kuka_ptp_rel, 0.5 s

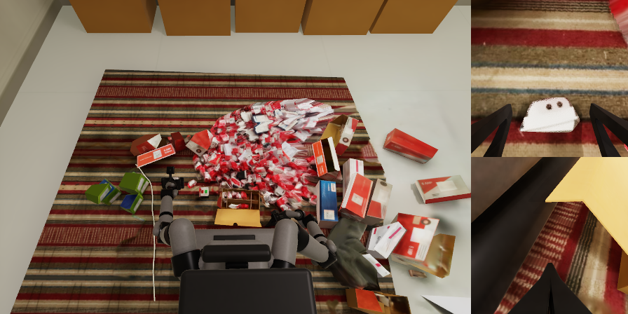R joints 8 50 -20 -77 5 -48 -83, 230 -177 62, -33 82 -48, 93 37 -1, 0. L joints -9 23 -4 -59 20 20 -10, 525 358 24, 66 -1 -75, 1 -100 1, 83. Camera -92 9 1460, 47 -1 -88, -1 -100 1

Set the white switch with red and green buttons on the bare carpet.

R: GRIP(0.1)
L: PTP_REL {A1 4.12, A2 19.85, A3 -6.90, A4 -30.34, A5 11.09, A6 19.24, A7 -1.96}
L: GRIP(83.7)
